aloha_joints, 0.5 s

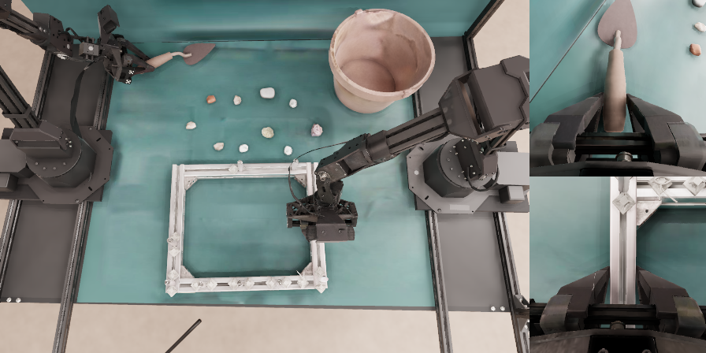R joints 10 16 32 -135 -48 65, -166 -138 22, -52 -2 -85, -4 100 0, 30. L joints 91 14 52 94 -53 -46, 295 311 22, 20 -79 -58, -88 -40 25, 26. Camera -302 -6 895, 31 -1 -95, 2 -100 1
[1.588, 0.253, 0.905, 1.644, -0.925, -0.802, 0.37, 0.180, 0.286, 0.558, -2.353, -0.832, 1.127, 0.43]

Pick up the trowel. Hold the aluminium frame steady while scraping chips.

[1.571, -0.155, 1.050, 1.905, -0.878, -1.132, 0.00, 0.180, 0.286, 0.558, -2.351, -0.831, 1.125, 0.00]
